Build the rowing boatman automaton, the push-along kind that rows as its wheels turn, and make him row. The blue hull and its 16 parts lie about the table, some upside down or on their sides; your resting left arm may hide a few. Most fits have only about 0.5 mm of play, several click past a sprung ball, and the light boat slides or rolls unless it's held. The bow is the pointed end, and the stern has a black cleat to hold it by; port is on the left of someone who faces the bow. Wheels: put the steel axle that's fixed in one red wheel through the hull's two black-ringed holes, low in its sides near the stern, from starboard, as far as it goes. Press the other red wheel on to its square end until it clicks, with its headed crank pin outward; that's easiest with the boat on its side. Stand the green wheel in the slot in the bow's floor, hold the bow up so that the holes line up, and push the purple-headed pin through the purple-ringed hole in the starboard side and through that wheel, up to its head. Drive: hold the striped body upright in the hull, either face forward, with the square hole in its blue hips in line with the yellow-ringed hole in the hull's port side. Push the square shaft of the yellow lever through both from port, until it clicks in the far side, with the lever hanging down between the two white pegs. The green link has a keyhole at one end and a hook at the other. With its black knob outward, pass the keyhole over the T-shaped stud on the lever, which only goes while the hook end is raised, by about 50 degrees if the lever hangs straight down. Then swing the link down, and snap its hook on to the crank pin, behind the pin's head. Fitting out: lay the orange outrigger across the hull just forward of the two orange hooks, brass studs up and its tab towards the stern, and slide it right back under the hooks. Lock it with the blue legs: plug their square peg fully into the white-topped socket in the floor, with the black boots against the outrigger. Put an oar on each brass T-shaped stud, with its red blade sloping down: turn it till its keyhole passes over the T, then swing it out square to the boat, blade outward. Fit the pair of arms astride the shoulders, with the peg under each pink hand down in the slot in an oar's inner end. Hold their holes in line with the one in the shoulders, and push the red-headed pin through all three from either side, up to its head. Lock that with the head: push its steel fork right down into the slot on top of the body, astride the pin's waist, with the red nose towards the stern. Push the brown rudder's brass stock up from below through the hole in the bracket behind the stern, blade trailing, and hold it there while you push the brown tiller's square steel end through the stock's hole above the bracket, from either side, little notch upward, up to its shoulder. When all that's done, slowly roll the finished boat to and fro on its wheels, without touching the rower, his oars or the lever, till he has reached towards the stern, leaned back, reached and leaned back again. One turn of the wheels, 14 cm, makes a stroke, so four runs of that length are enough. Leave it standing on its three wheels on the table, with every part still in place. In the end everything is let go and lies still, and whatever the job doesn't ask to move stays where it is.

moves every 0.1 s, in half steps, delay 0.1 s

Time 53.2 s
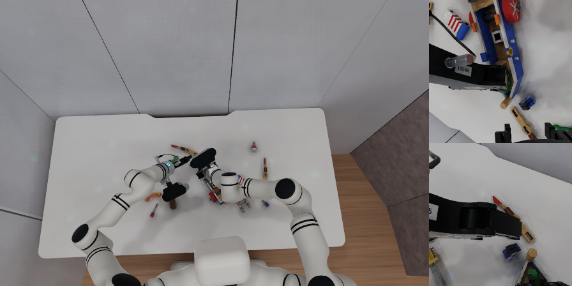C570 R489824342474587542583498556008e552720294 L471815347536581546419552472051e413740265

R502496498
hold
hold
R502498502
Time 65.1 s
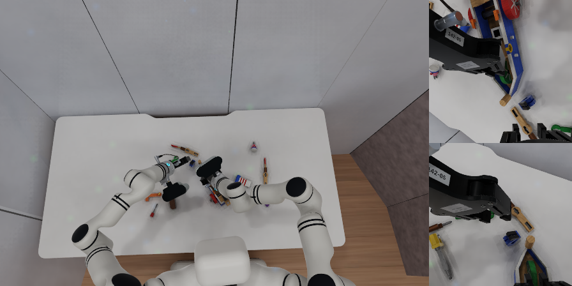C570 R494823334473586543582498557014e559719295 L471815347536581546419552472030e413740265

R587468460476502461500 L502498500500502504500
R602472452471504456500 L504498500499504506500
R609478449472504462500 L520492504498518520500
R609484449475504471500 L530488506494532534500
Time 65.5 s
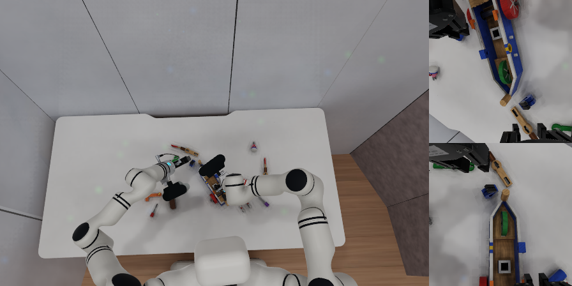C570 R512818324498597525580486558014e558706298 L472815347533583545416548474030e415738268

R613494445480502483500 L547474514491548545500
R612500443485500494500 L555472515486558553500
R618508442489496505500 L554470517485552542500
R616512443494494515500 L549472512486542533500
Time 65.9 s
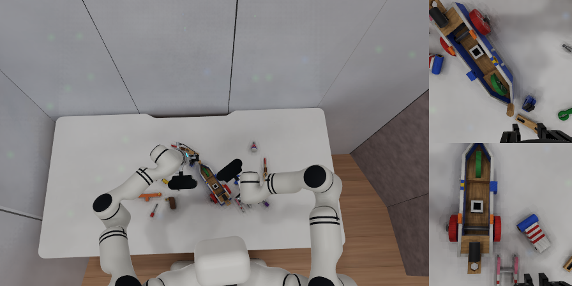C570 R537818311506599512577488562014e574701296 L481811349516595526401514509030e432727286

R614518443497492522500 L528484505492524519500
R607520446501492526500 L518492502497508508500
R581516459502496520500
R558512473500500514500
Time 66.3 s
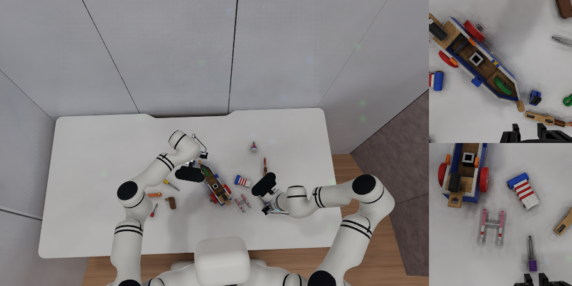C570 R554821301491599511574499568014e597700289 L485810350510597521402506519030e446721291

R522504488501500508500
R513502493
hold
hold
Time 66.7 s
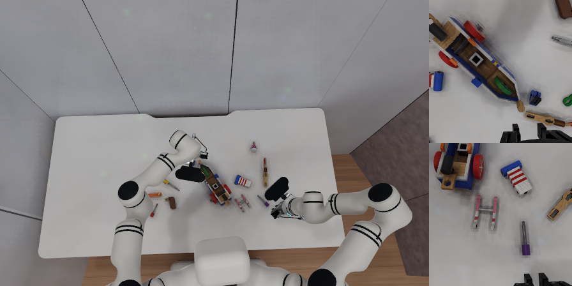C570 R559822299486598512573502568014e605699284 L485810349509597521402506519030e446721291

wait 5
R498504504500500500508
R495510505500500500508
R491512507498500500506
R492510503
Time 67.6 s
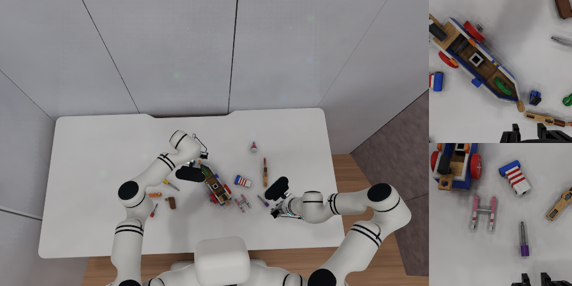C570 R559823300487598512574502567020e604700284 L485810349509597521402505519030e446720291

R491508507
R491510505
R489512505
R489512505
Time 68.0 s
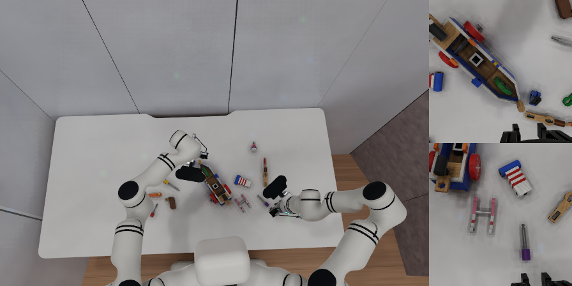C570 R558825301487598511574502567021e602702286 L485810349509597521402505519030e446720291

R492510503
R492510503
R491510505
R491512505
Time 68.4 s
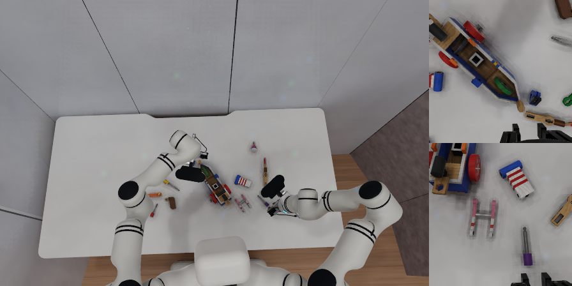C570 R557827302487599511574502567021e601703287 L485810349509597521402505519030e446720291

R491512507
R492510503
R492510503
R492512503
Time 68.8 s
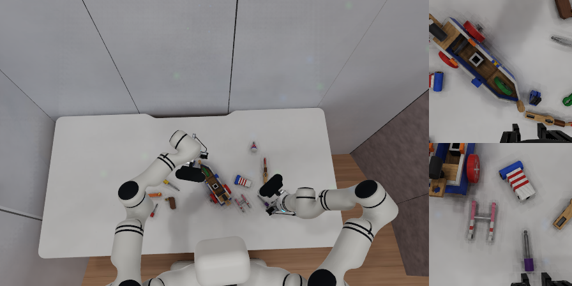C570 R556829303487599511574502567021e599705288 L485810349509597521402505519030e446720291

R494514503
R492514503
R492514503
R492512501
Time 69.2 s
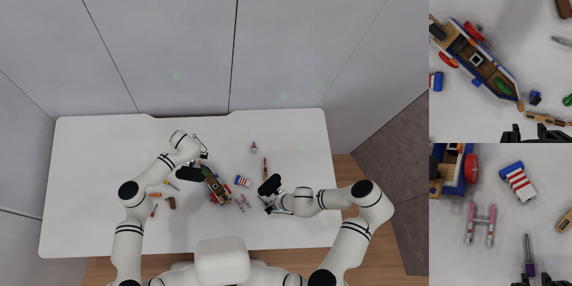C570 R555832304487599511574502567021e598707288 L485810349509597521402505519030e446720291

R494512499
R496514500
R496516500
R496514500
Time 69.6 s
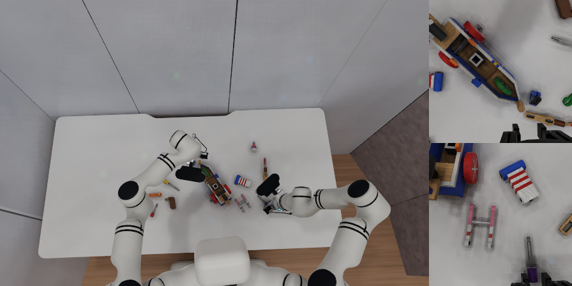C570 R554834305487598511574502567021e597709289 L485810349509597521402505519030e446720291

R496512498
R496512498
R496508498
R500500500
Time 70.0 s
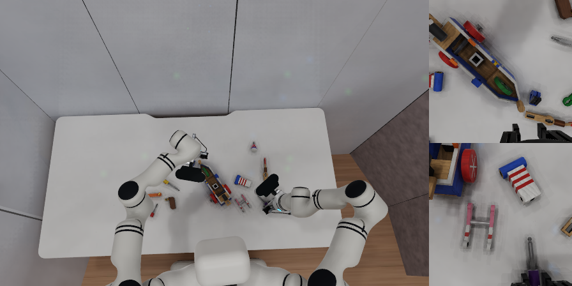C570 R554836305487598511574502567021e596711289 L485810349509597521402505519030e446720291

hold
R500498500
R500498498
hold
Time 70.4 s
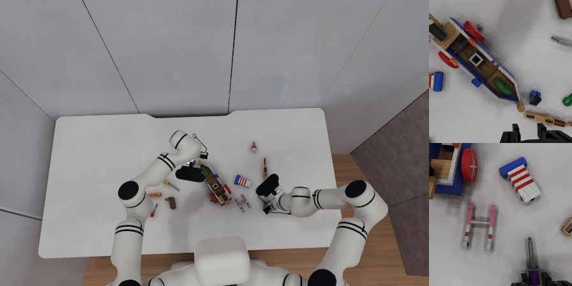C570 R554836305487598511574503567021e596711289 L485810349509597521402505519030e446720291

hold
hold
hold
R500498502500500500478
R500498502500500500478
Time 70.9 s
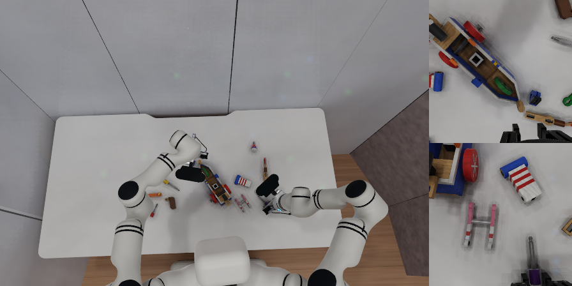C570 R554836305487599511574503568017e596710289 L485810349509597521402505519030e446721291

R500500500500500500489
R500500500500500500489
R500500500500500500489
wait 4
R500496500 L498498498506500499500
R500492500 L498498496512500497500
R500480500 L495498493525500495500
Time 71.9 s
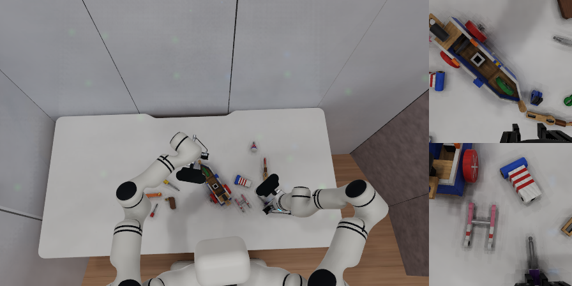C570 R554835305486598511574503568012e596709289 L485809349510597523402505519030e443722290

R502470500 L493496491535498494500
R504452502 L493500487527502495500
R504440502 L495500489519504496500
R506430503 L494498499510500497500
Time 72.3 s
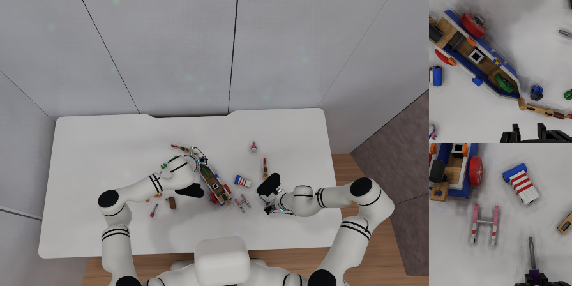C570 R554828304486599510573503568012e597703289 L485809347513590542402505519030e431727286

R508426503 L496502498
R507444505 L496498503
R505462505
R504482500
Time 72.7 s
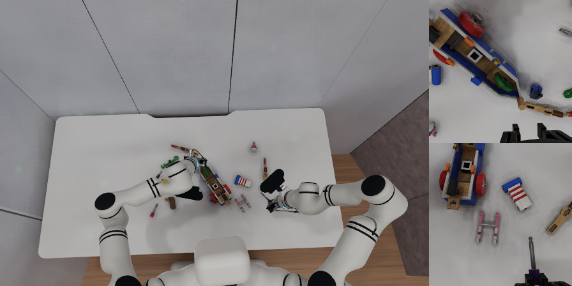C570 R555816304486598511574503568012e599692288 L484809347514589544402505519030e428728285

R502494502
hold
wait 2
L500508500
L502514498
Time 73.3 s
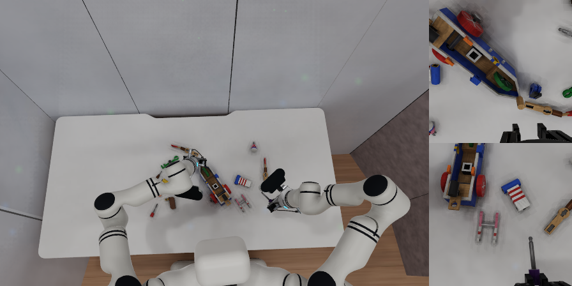C570 R555815304486598511574503568012e599691288 L484809347514589544402506519030e428728284

L500532496
L503546494
L503550494
L504546497
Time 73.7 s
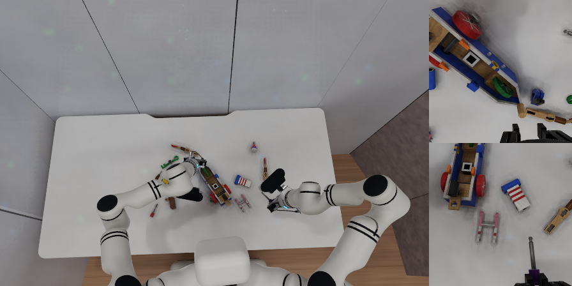C570 R555815304486598511574503568012e599691288 L484815347514588545402506519030e429731283

L506538503
L505530507
L505524507
L507520507
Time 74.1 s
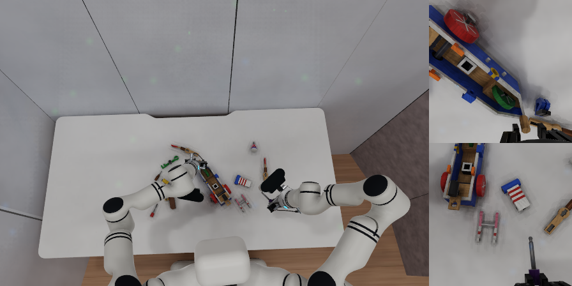C570 R555815304486598511574503568012e599691288 L485822348514589544402506518030e432734282

L505516505
L506510503
L504504500
L504502498
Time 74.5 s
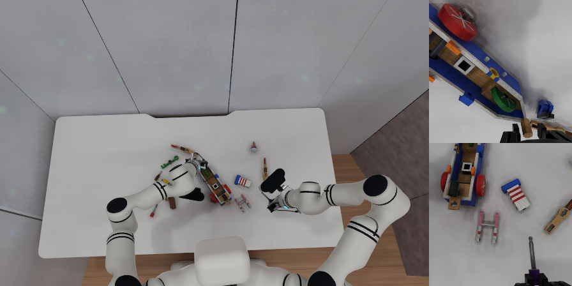C570 R555815304486598511574503568012e599691288 L485825349513588545402506519030e434735282

L504502498
hold
hold
hold
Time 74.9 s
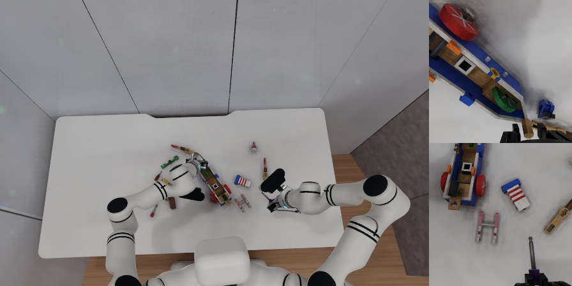C570 R555815304486598511574503568012e599691288 L485825349514588545402506519030e435735282

hold
hold
L500500500500500500471
L500500500500500500471
L500500500500500500484
